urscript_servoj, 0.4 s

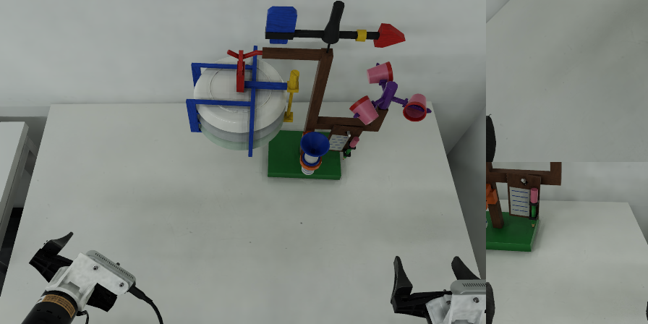R joints -4 14 -14 9 23 -9, 190 -296 212, 94 -2 -34, -1 -100 2, 87. L joints -16 36 -22 14 28 16, 222 268 182, 79 -5 -61, -42 -77 -48, 88. Camera -12 5 912, 50 0 -87, 0 -100 0
servoj([-0.0625, 0.2412, -0.2376, 0.1535, 0.4062, -0.1657]) # right
rq_move(4) # right
servoj([-0.2757, 0.6351, -0.3908, 0.2404, 0.4971, 0.2775]) # left
rq_move(2) # left

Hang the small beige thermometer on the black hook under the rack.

rq_move(0) # right
servoj([-0.1343, 0.4772, -0.3181, 0.0610, 0.4020, 0.1765]) # left
rq_move(1) # left
